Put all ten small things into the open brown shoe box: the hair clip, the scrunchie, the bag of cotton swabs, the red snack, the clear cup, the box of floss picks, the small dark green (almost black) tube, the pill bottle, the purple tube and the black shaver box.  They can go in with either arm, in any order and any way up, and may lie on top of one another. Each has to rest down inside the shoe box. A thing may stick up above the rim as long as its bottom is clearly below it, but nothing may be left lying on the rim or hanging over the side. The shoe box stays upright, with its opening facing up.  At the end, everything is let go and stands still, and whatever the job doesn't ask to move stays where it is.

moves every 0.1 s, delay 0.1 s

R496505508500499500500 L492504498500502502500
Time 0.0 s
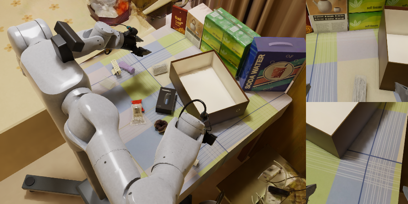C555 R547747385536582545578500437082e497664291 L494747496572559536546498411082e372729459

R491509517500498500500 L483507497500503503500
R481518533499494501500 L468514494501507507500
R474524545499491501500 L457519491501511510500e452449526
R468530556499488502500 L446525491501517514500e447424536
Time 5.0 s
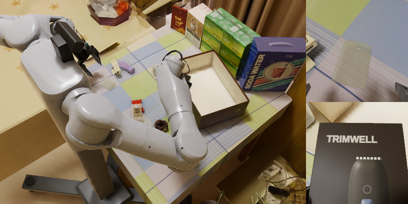C555 R532756454522587543585504447078e524699347 L433775483550585481464500407082e339685463

R539487556502518502490e500490561
R540486554502517500490
R532496547502514500490
R525505540502511501490
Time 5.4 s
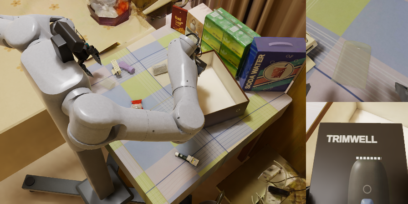C555 R548753473531587539569507428078e522698368 L433775483550585481464500407082e339685463

R517521529501509501490
R513530522501508500490
R505547513500505501490
R500559506500503501490
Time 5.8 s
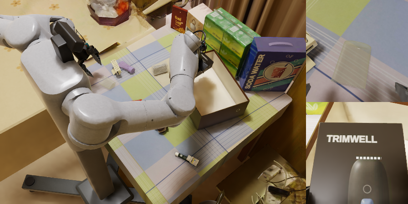C555 R555765482535586537561509421078e516700381 L433775483550585481464500407082e339685463

R498558500
R496551499
R497535500
R497523500
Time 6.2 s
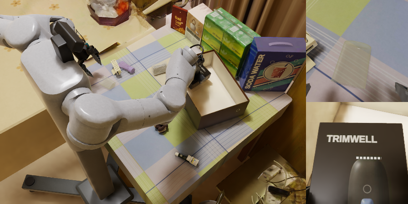C555 R555785482534587536560509421078e510704387 L433775483550585481464500407082e339685463

R499509502
R499503501
hold
hold
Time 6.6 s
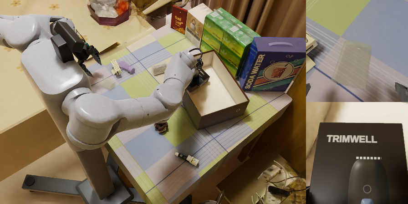C555 R555788482535587536560509420078e508705389 L433775483550585481464500407082e339685463

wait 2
R500498501500500500514
R500498501500500500505
R500491501500500500505
R500483500
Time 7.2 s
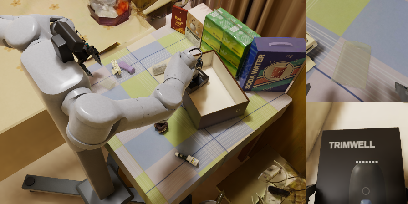C555 R554787482535587536560509420082e509705388 L433775483550585481464500407082e339685463

R501467500
R501455499
R497449496500497499500
R492451491498495498500
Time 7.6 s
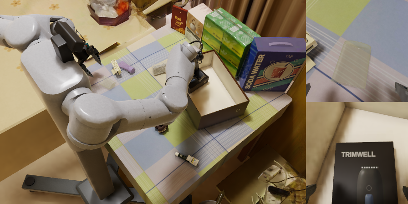C555 R552771482534587536561509421082e514702383 L433775483550585481464500407082e339685463

R484463484496493498500
R477472480496491498500
R466485471494487497500
R458494464492484497500
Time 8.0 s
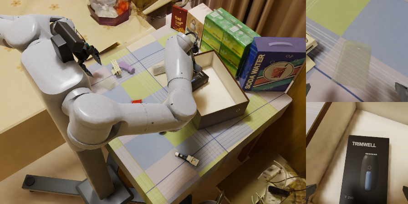C555 R542759475532588535571501430082e520700373 L433775483550585481464500407082e339685463

R451503459490481497500
R450505458490480496500
R449505457490478496500
R448505457489477497500e511483482
